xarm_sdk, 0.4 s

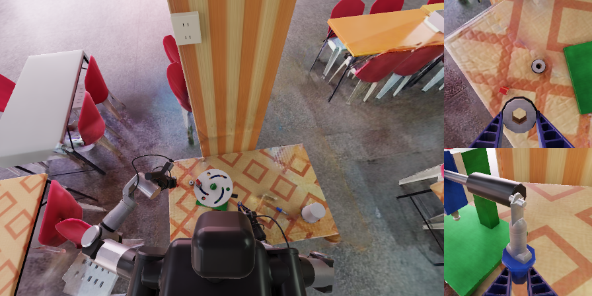R 310 -114 101, 87 40 -28, 41 -91 -3, 15. L 434 273 213, 45 -20 -87, -42 -91 0, 33. Camera 37 -32 1314, 48 2 -88, 0 -100 -2
right.set_servo_cartesian([309.9, -114.4, 101.1, -173.7, -73.9, 18.3])
right.set_gripper_position(127)
left.set_servo_cartesian([434.2, 272.5, 213.1, -179.7, -29.8, -24.8])
left.set_gripper_position(269)

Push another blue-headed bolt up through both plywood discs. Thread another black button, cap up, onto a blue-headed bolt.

right.set_servo_cartesian([306.0, -90.4, 107.3, -173.5, -73.9, 22.5])
right.set_gripper_position(0)
left.set_servo_cartesian([423.3, 261.6, 232.2, -179.9, -29.7, -28.7])
left.set_gripper_position(0)
